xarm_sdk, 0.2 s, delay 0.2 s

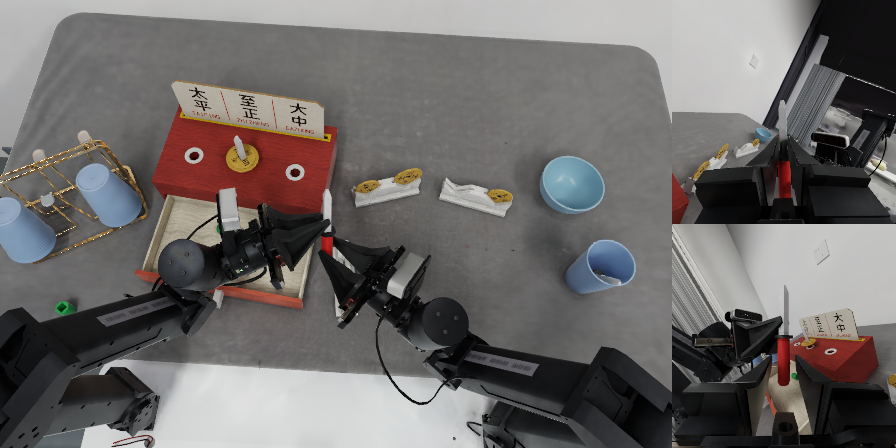R 233 -5 208, 58 80 12, 77 -50 -40, 32. L 258 13 253, 40 -89 21, -84 -26 47, 10. Camera -1 -8 876, 38 0 -92, 5 -100 2
right.set_servo_cartesian([233.0, -5.4, 208.5, -73.4, -65.5, -51.3])
right.set_gripper_position(303)
left.set_servo_cartesian([258.0, 13.3, 253.1, 65.4, -59.1, 45.3])
left.set_gripper_position(93)

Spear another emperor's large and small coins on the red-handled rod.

right.set_servo_cartesian([233.6, -3.9, 209.7, -73.1, -65.4, -51.6])
right.set_gripper_position(0)
left.set_servo_cartesian([258.1, 13.4, 253.2, 65.4, -59.2, 45.4])
left.set_gripper_position(0)
